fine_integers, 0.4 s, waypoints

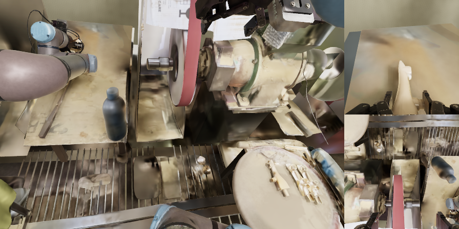R 353 -174 534, 48 2 -87, -3 100 0, 88. L 975 294 46, 72 -13 -68, -17 -98 0, 50. Camera -6 5 722, 60 -20 -77, -12 -98 15
35258,-17385,53360,-432,26350,146,8758,97490,29367,4640,28093,-2462,12179,5021

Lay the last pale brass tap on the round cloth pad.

35257,-17387,53362,-431,26352,149,8760,90761,22974,16815,27307,-4081,12115,982
